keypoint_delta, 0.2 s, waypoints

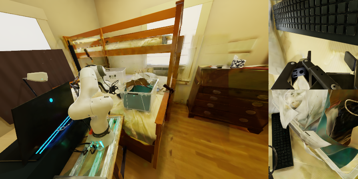R -321 611 1138, 60 67 44, -53 74 -40, 71. Camera 661, -4 46 89, 100 8 0

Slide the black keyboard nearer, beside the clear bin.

R499500497499501501498500499
